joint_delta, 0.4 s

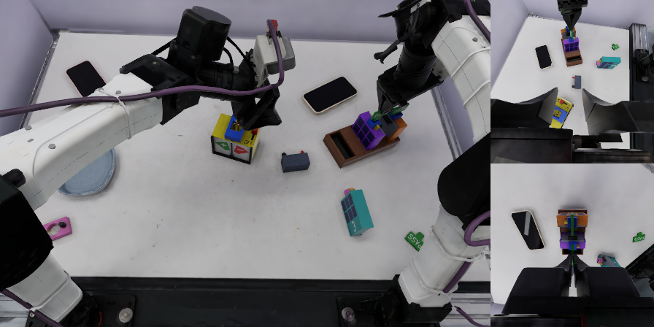R joints 1 117 113 -79 18 67, 406 -317 152, 14 -31 -94, -92 -40 0, 4. L joints -35 105 89 -17 39 22, 355 -62 218, 17 -89 -43, -98 -19 0, 55. Camera -2 8 698, 44 -3 -90, 0 -100 3

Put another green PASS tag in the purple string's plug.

R502504485513507517496
